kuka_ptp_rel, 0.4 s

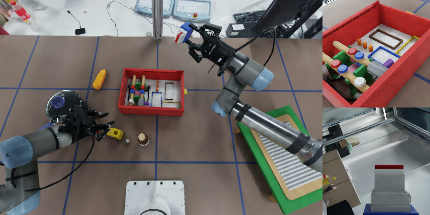R joints 45 -54 68 29 87 -40, 631 -124 378, 54 83 15, 24 -32 92, 50. L joints -18 -91 -114 -149 -77 -24, 374 196 166, 50 -52 -69, -77 -63 -8, 41. Camera 188 -20 788, 36 -1 -93, 0 -100 1

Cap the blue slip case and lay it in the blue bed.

R: GRIP(10.3)
L: PTP_REL {A1 6.52, A2 2.81, A3 -1.68, A4 11.82, A5 8.25, A6 -22.01}
